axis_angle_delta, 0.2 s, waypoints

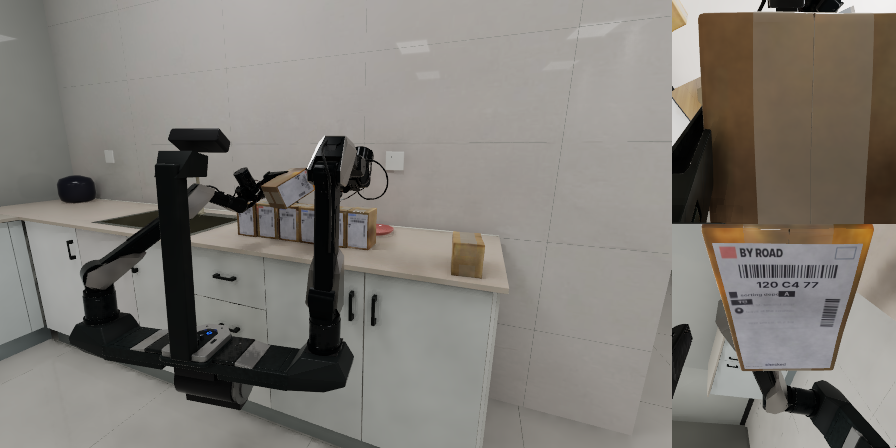R 336 -223 254, 42 89 -15, 28 -28 -92, 106. L 404 -111 246, -14 -96 25, -30 28 91, 79. Camera -737 -523 371, 95 20 -22, 21 -98 0

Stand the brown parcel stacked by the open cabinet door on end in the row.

right position: 0.4 0.8 0.0; rotation: -0.01 -0.01 1.00 2.0; gripper: 10.6
left position: 0.2 0.7 -0.4; rotation: 0.70 -0.20 -0.68 1.4; gripper: 6.2
